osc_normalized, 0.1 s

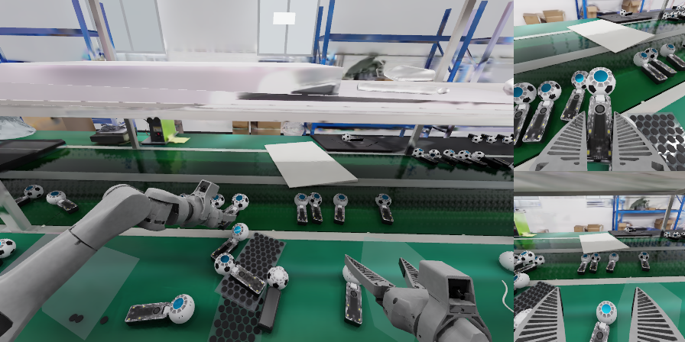R 212 -260 206, 93 -1 -38, -2 -100 -2, 119. L 473 133 109, 68 -35 -65, -46 -89 1, 44. Base. Camera -118 23 632, 87 1 -49, 2 -100 2

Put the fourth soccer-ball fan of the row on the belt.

[0.000, 0.000, 0.000, 0.000, 0.000, 0.000, -0.98, 0.075, -0.051, -0.006, -0.001, -0.004, -0.066, 1.00, 0.000, 0.000, 0.000]
